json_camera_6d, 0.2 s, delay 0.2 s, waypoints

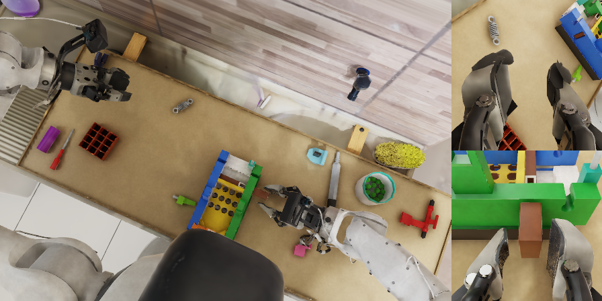R 92 111 987, -88 -33 33, 40 -90 18, 35. L -222 -132 899, 83 15 54, 29 70 -65, 29. Camera 1060, 0 -21 -98
{"right": {"position": [0.092, 0.111, 0.987], "rotation": [-0.235, -0.293, -0.927, 0.403, -0.897, 0.181], "gripper": 0.035}, "left": {"position": [-0.222, -0.132, 0.899], "rotation": [0.477, -0.697, -0.535, 0.292, 0.700, -0.652], "gripper": 0.029}}

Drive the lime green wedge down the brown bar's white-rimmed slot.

{"right": {"position": [0.107, 0.115, 0.981], "rotation": [-0.240, -0.299, -0.924, 0.413, -0.893, 0.181], "gripper": 0.036}, "left": {"position": [-0.222, -0.129, 0.900], "rotation": [0.470, -0.660, -0.587, 0.277, 0.741, -0.612], "gripper": 0.045}}
